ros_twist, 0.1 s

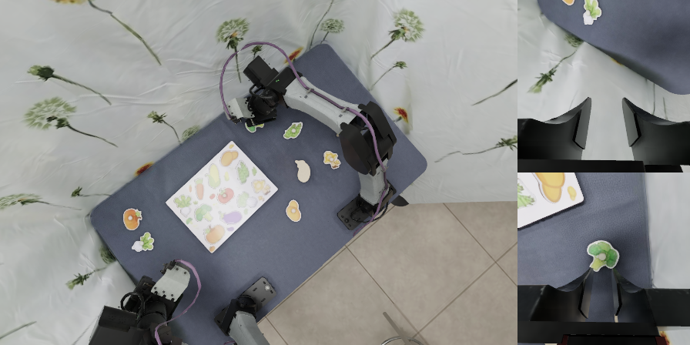R 433 -149 52, 16 48 -86, 96 -28 2, 30. L 201 388 232, 36 14 -92, -87 -32 -38, 49. Camera 211 25 964, 9 -7 -99, -63 -78 0

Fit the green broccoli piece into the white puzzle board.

right_twist: {linear: {x: 0.001, y: -0.003, z: -0.022}, angular: {x: -0.01, y: -0.01, z: -0.03}}
right_gripper: {position: 0.030}
left_twist: {linear: {x: 0.000, y: -0.003, z: 0.003}, angular: {x: 0.00, y: 0.00, z: 0.00}}
left_gripper: {position: 0.050}
